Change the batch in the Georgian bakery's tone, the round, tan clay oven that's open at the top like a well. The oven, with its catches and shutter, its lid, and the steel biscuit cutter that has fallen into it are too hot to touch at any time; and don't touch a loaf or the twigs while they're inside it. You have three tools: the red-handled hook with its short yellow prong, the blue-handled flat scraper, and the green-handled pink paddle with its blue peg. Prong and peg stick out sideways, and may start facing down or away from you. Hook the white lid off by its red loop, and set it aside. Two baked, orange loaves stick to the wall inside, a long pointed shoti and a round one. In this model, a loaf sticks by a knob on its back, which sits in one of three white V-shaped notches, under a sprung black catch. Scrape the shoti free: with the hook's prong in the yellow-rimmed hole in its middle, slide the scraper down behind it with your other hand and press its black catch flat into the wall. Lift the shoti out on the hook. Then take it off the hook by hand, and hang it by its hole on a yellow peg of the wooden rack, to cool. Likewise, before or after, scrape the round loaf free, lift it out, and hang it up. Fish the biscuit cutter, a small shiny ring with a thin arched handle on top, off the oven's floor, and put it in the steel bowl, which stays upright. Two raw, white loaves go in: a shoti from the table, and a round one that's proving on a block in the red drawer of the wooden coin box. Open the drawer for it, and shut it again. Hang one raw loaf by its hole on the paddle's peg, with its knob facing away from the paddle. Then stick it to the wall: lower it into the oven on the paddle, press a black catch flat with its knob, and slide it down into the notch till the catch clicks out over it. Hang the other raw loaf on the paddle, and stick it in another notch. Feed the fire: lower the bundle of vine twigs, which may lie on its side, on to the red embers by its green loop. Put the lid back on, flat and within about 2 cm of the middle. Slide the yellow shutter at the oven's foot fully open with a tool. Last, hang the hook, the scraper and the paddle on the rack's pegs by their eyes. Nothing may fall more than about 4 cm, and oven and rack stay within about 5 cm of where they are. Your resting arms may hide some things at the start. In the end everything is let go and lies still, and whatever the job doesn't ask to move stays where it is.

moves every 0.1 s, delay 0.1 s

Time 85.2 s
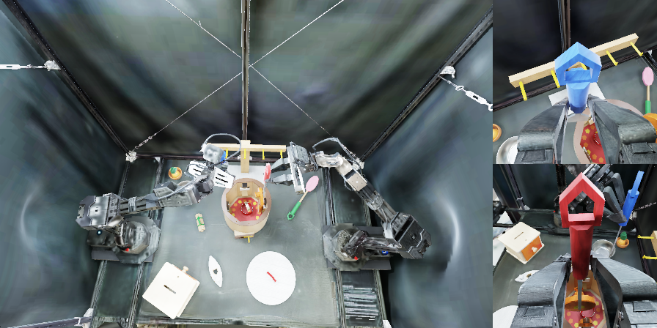C565 R523693328406534492492501600017 L488709352531555578593499464017

R541489495 L500498516504487499490
R537490496 L499498517504488499490
R531493497498501500490 L501503519504488499490
R527495498497501499490 L503508521504487499490
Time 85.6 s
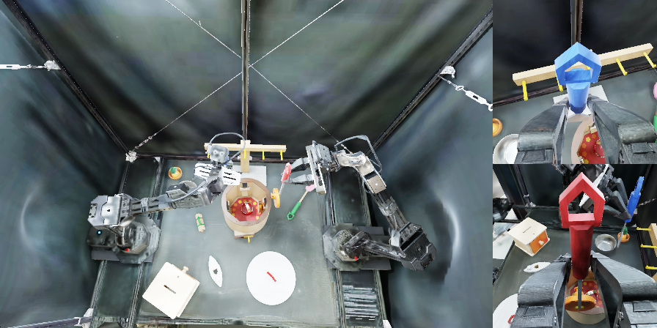C565 R536688325406534491491501600017 L490712355520553582597500476017

R517499500497501499490 L506517521503488499490
R508501502 L509521521503489499490
R501500502499501501490 L509526518502492500490
R500498501 L509528516502493501490
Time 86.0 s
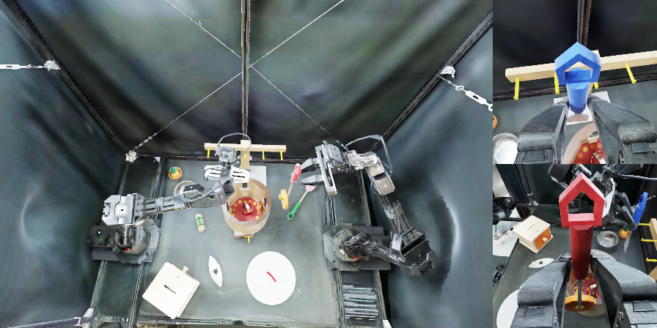C565 R540687323407535491491502600017 L495722360511553584599500487017

R500497501 L507528514502495501490
R499498502 L507531513501495502490
R499500503 L507531513501496501490
R499500504 L504522511502496501490
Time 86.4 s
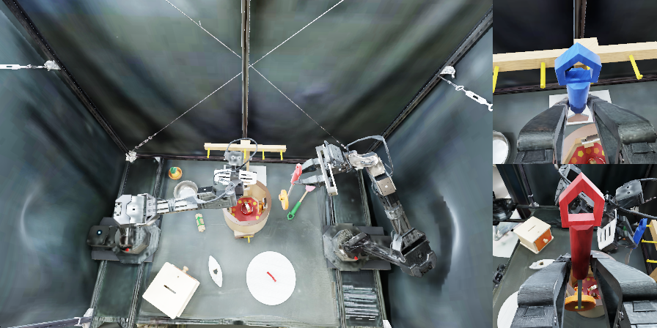C565 R541686323406534491491502600017 L500735362507554584600501491017

R499501504 L503523510502497501490
R499501503 L504526510501497500490
R499500503 L505529511
R499500504 L502519510
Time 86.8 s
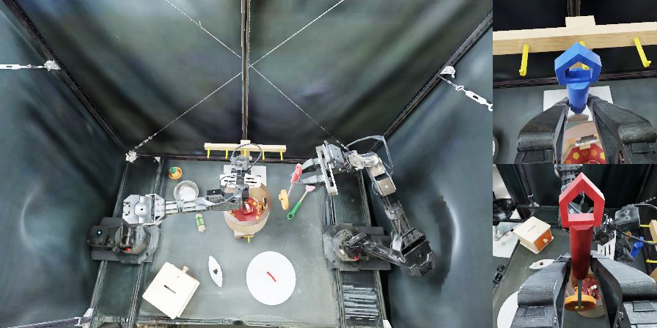C565 R541686323406534491491502600017 L503747363505554584600502493017

R499501504 L500514510501497501490
R499501504 L500512510501497500490
R499501504 L500512510
R499501504 L499508510
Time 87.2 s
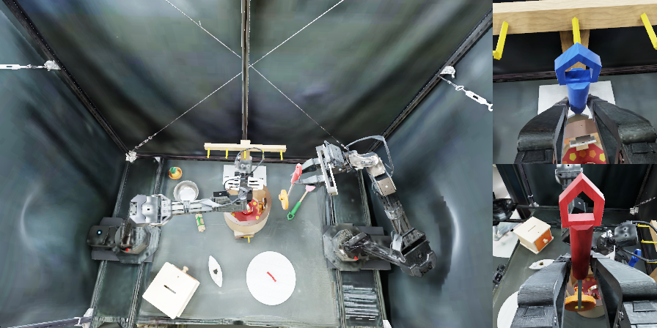C565 R541686323406534491491502600017 L505754364504555583600502494017

R499502504 L498506510
R499500504 L497503511
R499501504 L496502511502498500490
R499501504 L496500511502498499490
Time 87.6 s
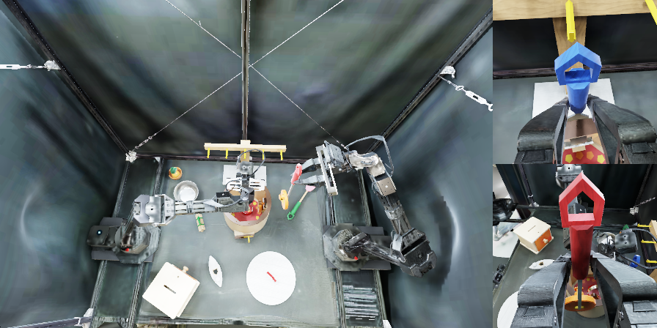C565 R541686323406534491491502600017 L506759365504556583600502494017

R499501504 L495499511503498500490
R499501504 L495495510503498500490
R499502504 L495493508
R499501504 L496490507502499499490
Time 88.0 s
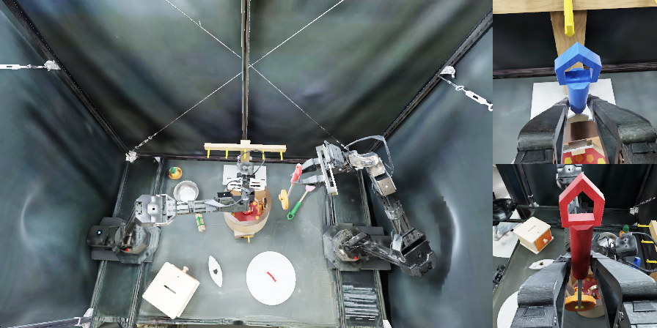C565 R541686323406534491491502600017 L507761365503555583600502495017

R499501503 L498487507502499498490
R499501503 L497487506502499498490
R499501504 L497488506502498498490
R499500504 L497488506502498498490
R499501504 L497488506502498498490
R499501503 L497488506
R499501504 L497488506
R499501504 L497488506
R499501504 L497488506
R499501504 L497488506
R499501504 L497488506
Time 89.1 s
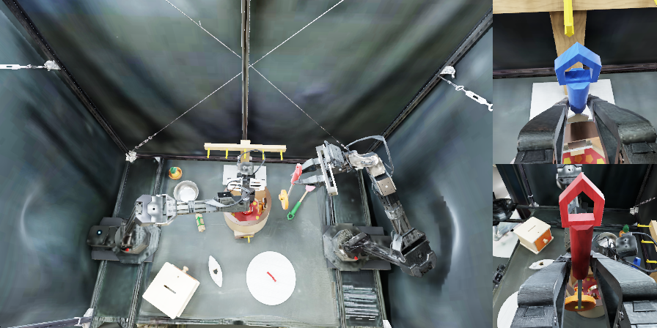C565 R541686323406534491491502600017 L507760366503555584600502495017

R499501504 L498490505
R499501504 L498493503
R499501504 L499493502
R499501503 L499493501
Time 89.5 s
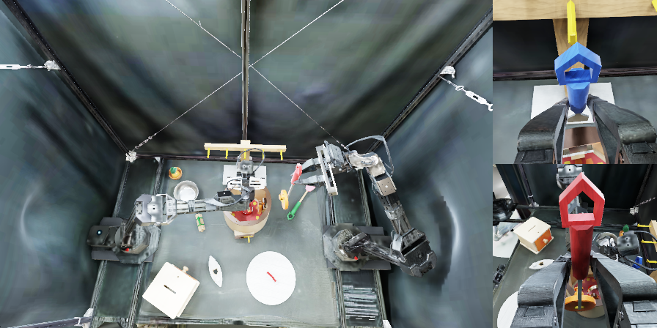C565 R541686323406534491491502600017 L507760367503554584600501496017

R499501504 L499493501
R499501503 L499494501
R499501503 L499493501
R499501503 L499493501
R499501503 L499494501
R499502503 L499493501
R499502502 L499493501
R500501501 L499494501
R500501502 L499495501
R500502502 L499498501
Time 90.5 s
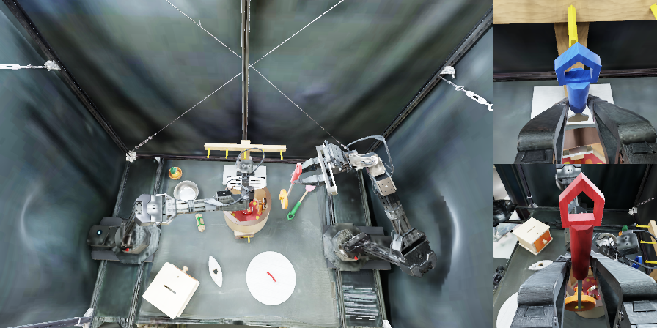C565 R540686323406534491491502600017 L506758367503554584600500496017

R499502502
R499502501
R500502501
R500502501 L500500503
R500501502 L501499506
R499502502 L501500506
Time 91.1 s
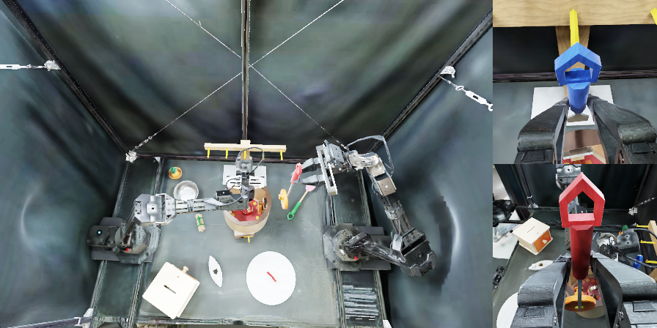C565 R540686323406534491491502600017 L506757368503553584600500497017

R499502502 L501502507500500502490
L500504506500501503490
R500502501 L500506505500501503490
L500508503
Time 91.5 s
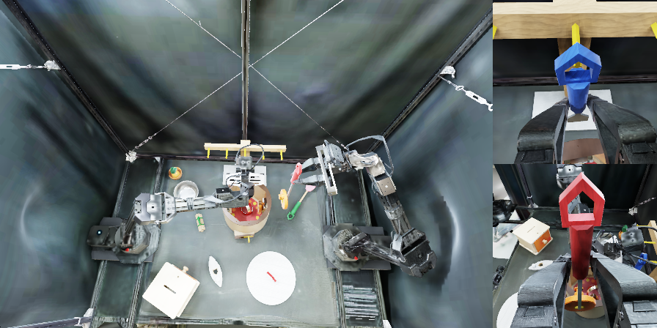C565 R540686323406534491491502600017 L506756370503553585600500497017

L500509501
L500509499
L499511498500500503490
R500502501 L498512499499500503490
R500501501 L499511499499500503490
R500502501 L499510499499500503490
R500501501 L499510499
L499510499
R500502501 L500510499
R500501501 L500510499
L500510499
L500510499
R500502501 L500510499
L500509499
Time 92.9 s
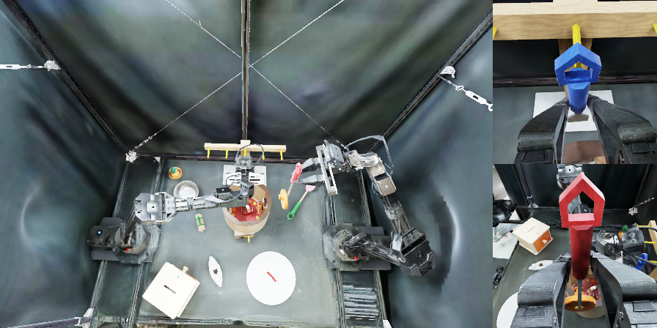C565 R540686323406534491491502600017 L506757370502553585600501497017

L500507499
L499504499
L499504499
L499504499
L500503499
L500503499
L500503499
hold
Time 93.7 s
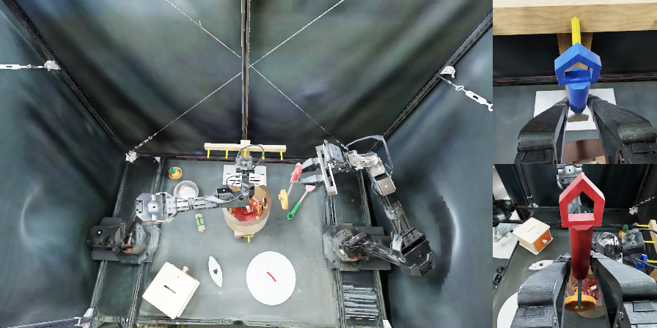C565 R540686324406534491492502600017 L506758370502553584600502497017

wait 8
L500500502
L501500504500502501490
L502499506
L502498508500501500490
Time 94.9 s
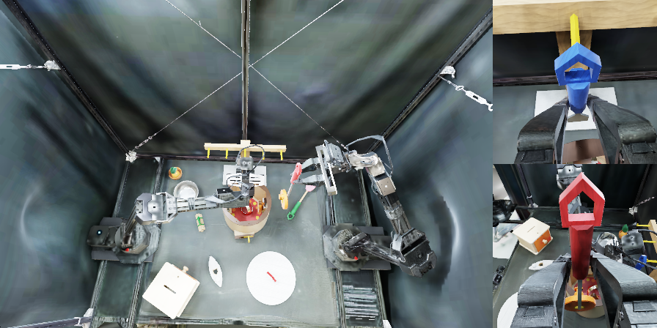C565 R540686324406534491492502600017 L506759370502554584600504495017

L502498509
L502497510
L501495510
L501495510
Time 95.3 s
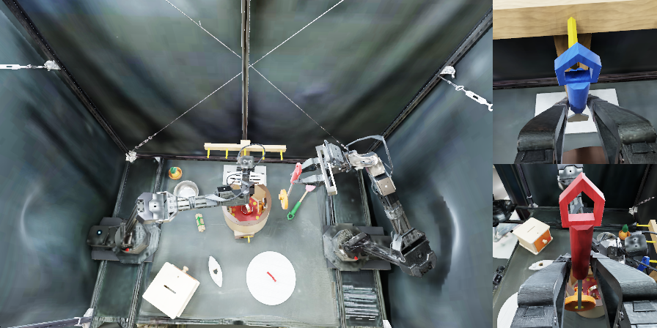C565 R540686324406534491492502600017 L506760373502554584600505495017

L501495507
L502496504
L501497501
L501498500
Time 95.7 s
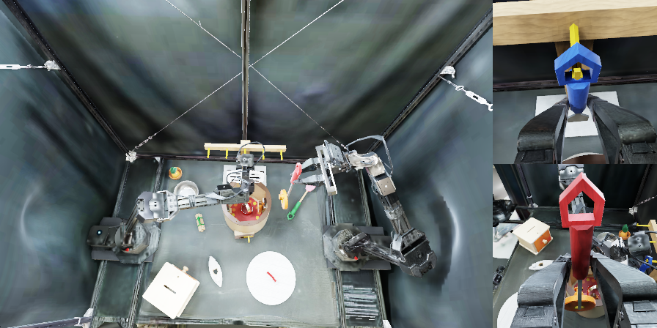C565 R540686324406534491492502600017 L506760374502554584600504495017

hold
L500498500
L500497501
L500497501
L500497501
L500497500
L500497500
L500496501
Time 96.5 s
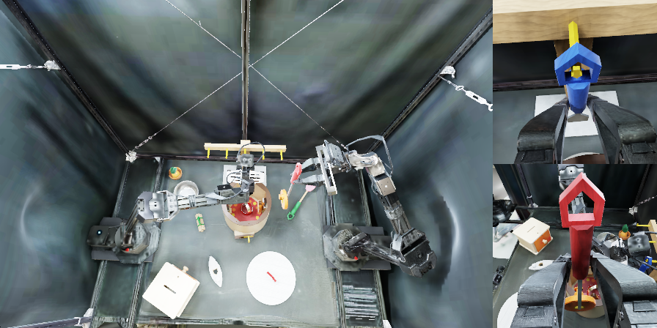C565 R540686324406534491492502600017 L506760374502554584600504495017

L500496501
L501496500
L501496500
L501496500
L500496501
R501497497502499501490 L501493505
R503495496503499501490 L501490510501500498490
R502496496 L500497512500500499490
R502497497 L497505513500500501490
R500498499 L498509509
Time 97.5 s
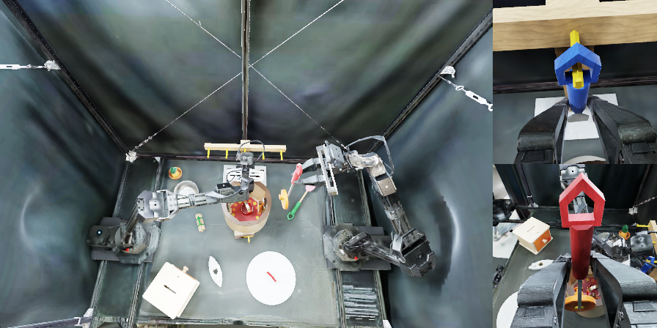C565 R541686323406534491491502600017 L506760377502554584600504495017

R499499500500500500490 L499511504
L500508501
L500504501
L501501501500500499490
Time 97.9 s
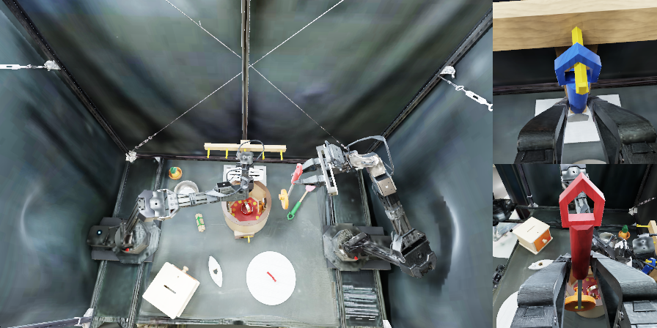C565 R541686323406534491491501600017 L506762378502554584600505494017

L502499501
R500498499 L501499501500500499521
L501499501500500499521
L501499501500500499517
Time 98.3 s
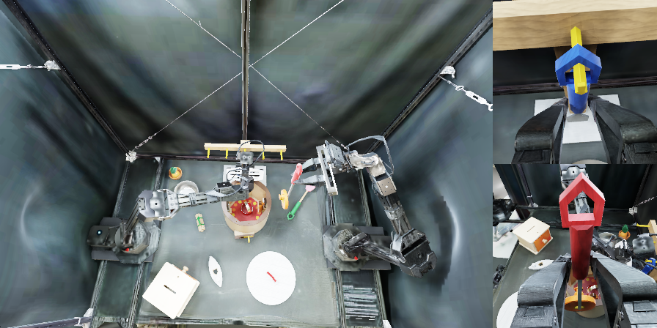C565 R541686323406534491491502600017 L506762378503554584600504494034

R500498499
R500498499
R500498499
hold
L500489491500500498500
L499478481
L500470471500500497500
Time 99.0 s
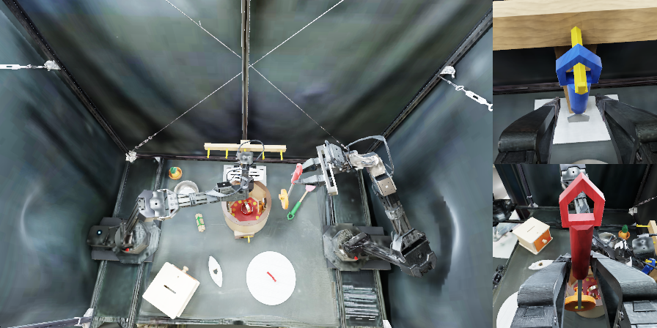C565 R541686323406534491491502600017 L505761377502554584600504495037

L504466463500501496500
L504476459502506498500
L500486459503510499500
L497494458503513500500
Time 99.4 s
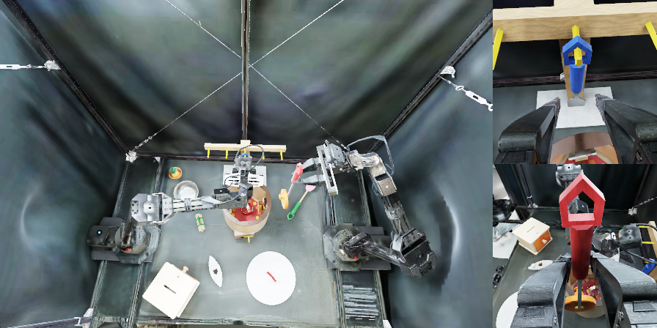C565 R541685323406534491491501600017 L505754364507553585600502491037

L497496456503515500500
L496496456503515499500
L495497456503515499500
L495498455503516499500
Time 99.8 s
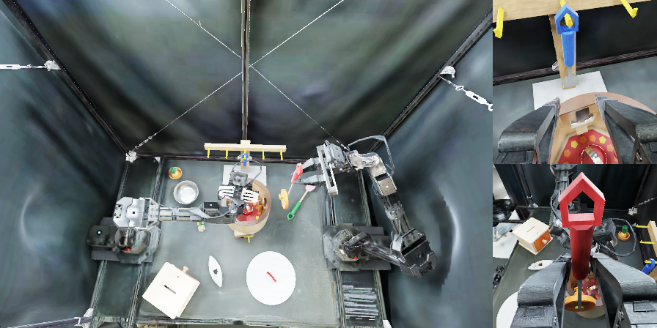C565 R541685323406534491491501600017 L503753350521550584597501475037

L495499456503516500500
L494500456503516500500
L493500456503516499500
L493500459503515499500
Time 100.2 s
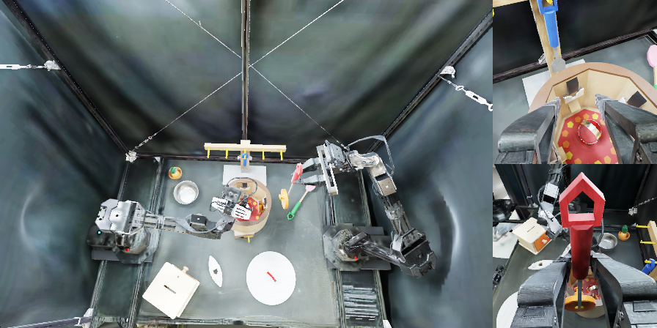C565 R541685323406534491491501600017 L500752336537547580591501458037

R494506497500499500490 L492501458503516499500
R489511494500497499490 L492501457504517500500
R486514493499496499490 L492501460503516500500
R481518488499494499490 L492502460503516499500
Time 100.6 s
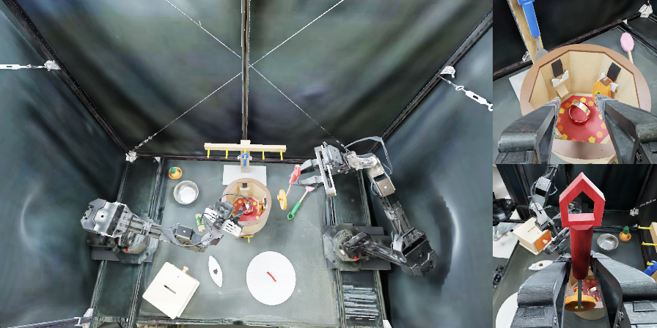C565 R538687322407534489489501599017 L497752322552544573581501442037

R476520483500493500490 L491503459503516499500
R476519481500493500490 L491503462503515499500
R474519479500493499490 L491503462504515499500
R473520479500493499490 L491503462504515499500
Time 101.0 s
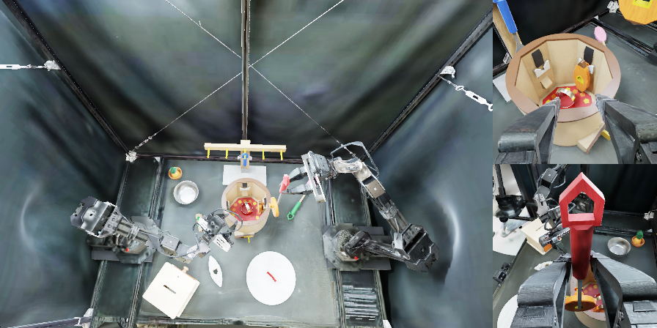C565 R530692316408534482481501598017 L493752309565540565570500429037

R473521477500492499490 L491504462504515500500
R472521475500492500490 L490504463503515500500
R472521475500492500490 L490504465503514500500
R473520475500492499490 L491504467503514499500
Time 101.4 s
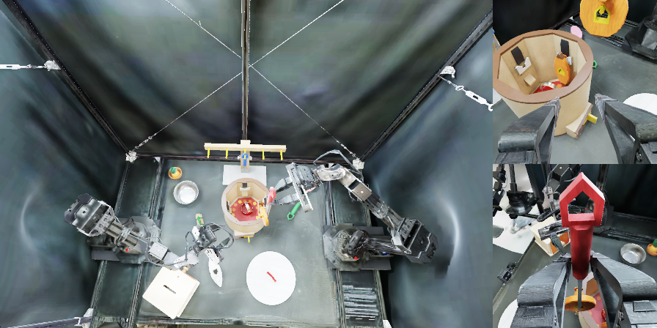C565 R520698308410534473471500596017 L490751297576537554557501418037

R473515473500492500490 L493505472503512500500
R473509472501493501490 L494505478503509500500
R474504472501493502490 L495505483502507500500
R474507474501494502490 L496505489502504501500
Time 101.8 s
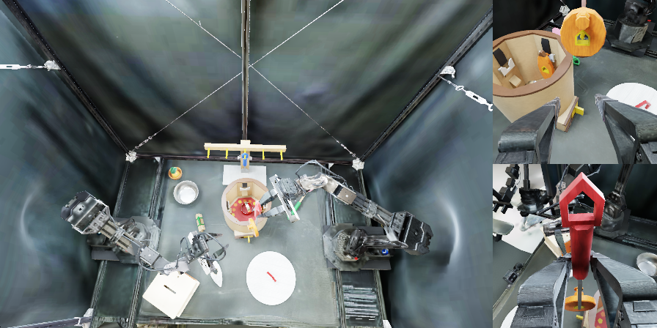C565 R510703298413534464462501592017 L487751290582534546548502412037

R474511478501494502490 L498505493501503501500
R482509485501496501490 L499505496
R488512493 L500504498
R491515498500499500490 L500503499
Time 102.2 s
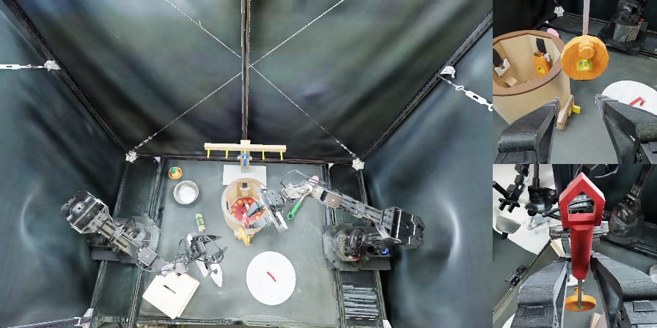C565 R503708293415534460457499590017 L487751289583534544546501411037

R492519499 L501504499501500501500
R493520499 L500504500
R496516500 L500504500
R497513502 L500504500
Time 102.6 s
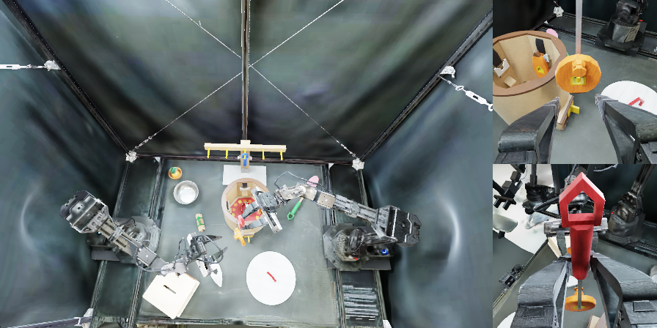C565 R499713294415534460457500590017 L487751289583534544546501411037

R498510503 L500504499
R499509504 L500504499
R500508505 L501504499
R500506506 L500504500
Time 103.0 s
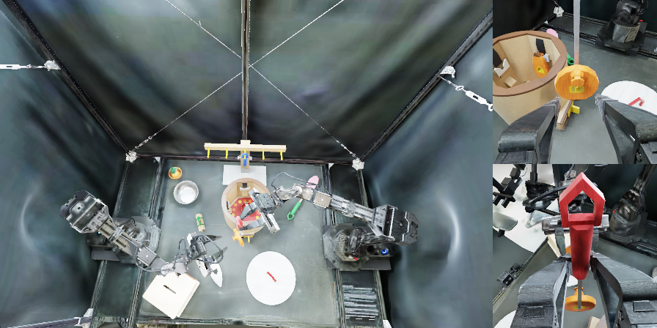C565 R498716294416534459456500590017 L487751289583534544546501411037

R501503505 L500504499
R502502503 L500504499
R502499501 L500504500
R501496500500500501490 L500504500
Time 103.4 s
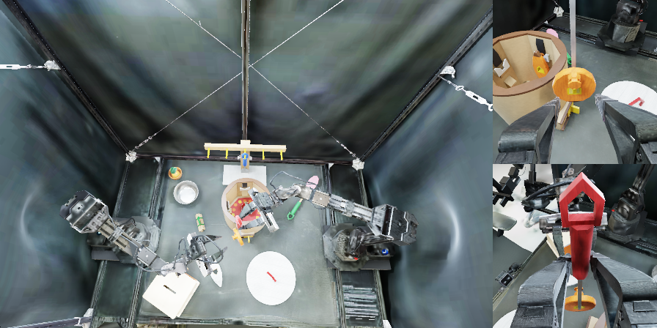C565 R498717295416534459456500590017 L487751289583534544546501411037

R501495500 L501504500
R502496501 L501504499
R502496500 L500503499
R502496500 L500502500
R502496500
R502495500
R502496500 L501502499
R502496500 L501502499
R502496500
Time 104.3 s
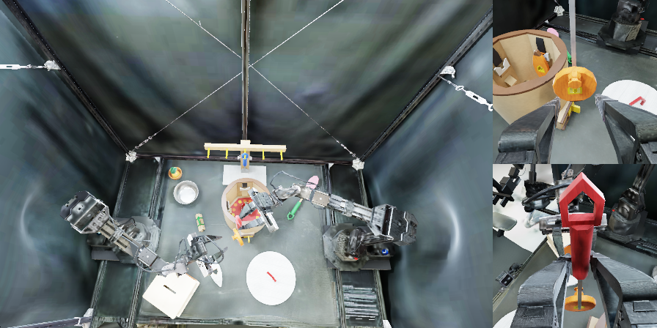C565 R498717295416534459456500590017 L487752289583534544546502411037

R502496501
R502496500
R502496500
R502496500
R501498500 L503506502501501500500
R500500500 L506510504502502499500
L507512507503502499500
L508510508503501499500
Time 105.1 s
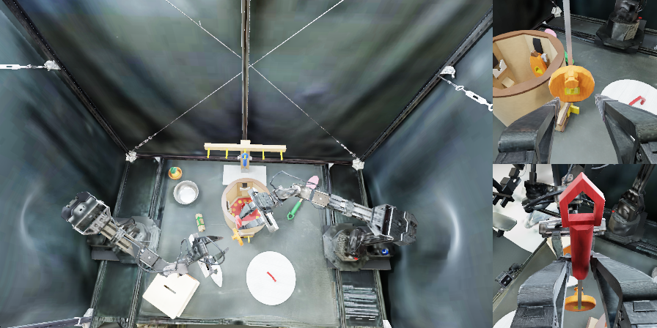C565 R498717295415534458456499590017 L489754289584533543544504410037

L511503507501501498500
L513498505499500497500
L513499506
L513499505
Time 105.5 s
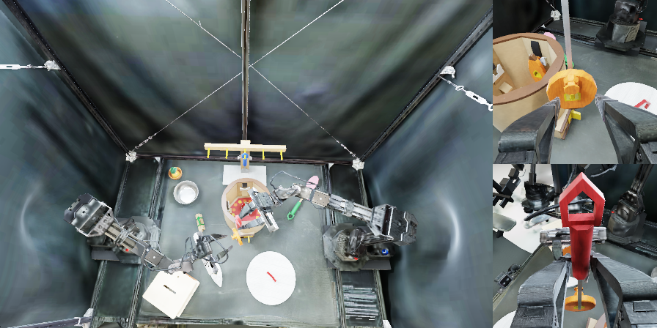C565 R498717295415533459456499590017 L493756291585531543544504410037

L512500506
L511501506
L511501506
L511500506
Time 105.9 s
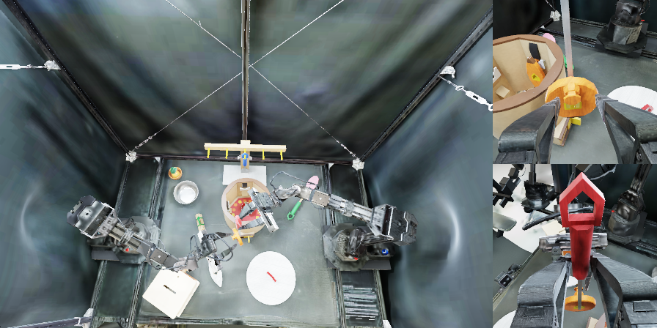C565 R498717295415534459456500590017 L496757293585531543544504410037

L508499504
L505497502
L501496501
L499495501
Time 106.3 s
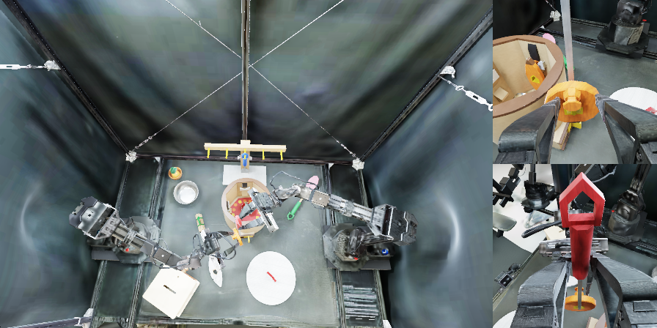C565 R498717295415534459456500590017 L498758294585531543544504410037

L499496501499500499463
L499496501499500499463
L499496501499500499477
L499496500499500499483
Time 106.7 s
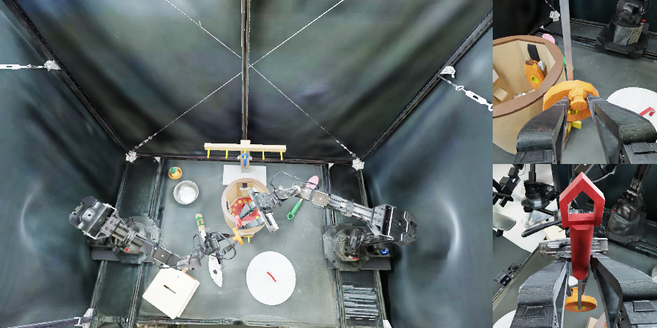C565 R498717295415534459456499590017 L498758294585531542543503410018

L499496501500500499483
L499496501500500499483
L499492501
L499488501499499498490
L499486501
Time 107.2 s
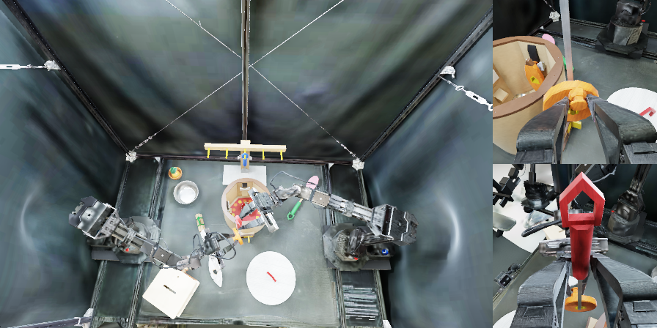C565 R498717295415534459456499590017 L498757294585531542543504410018

L500487500498499498490
L501487500
L501486500
L501487500
